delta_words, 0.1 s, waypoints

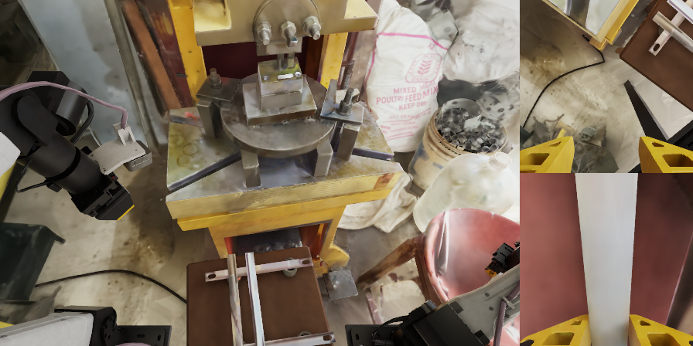R 617 822 237, 5 100 -6, 61 -7 -79, 21. L -262 451 272, 14 98 14, 70 0 -71, 39. Camera 1347, -2 81 58, 100 2 0

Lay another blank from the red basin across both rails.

R right 11 up 30 away 6 tipaway 0 close 21 L right 0 tipaway 0 open 1
